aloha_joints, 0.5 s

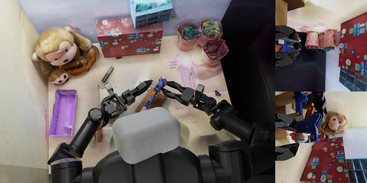R joints -22 -54 66 -79 -55 -32 24, 456 -155 116, 59 78 -19, 78 -62 -9, 32. L joints -17 22 -38 -76 107 29 -17, 471 -76 145, 52 -86 -2, 1 -2 100, 20. Camera 6 15 1266, 35 -2 -93, -10 -99 -2
[-0.290, 0.377, -0.661, -1.326, 1.864, 0.500, -0.296, 0.22, -0.379, -0.941, 1.151, -1.376, -0.952, -0.565, 0.419, 0.34]

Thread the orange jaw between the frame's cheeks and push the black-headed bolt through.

[-0.290, 0.380, -0.655, -1.324, 1.867, 0.495, -0.295, 0.00, -0.379, -0.941, 1.151, -1.376, -0.952, -0.565, 0.419, 0.33]
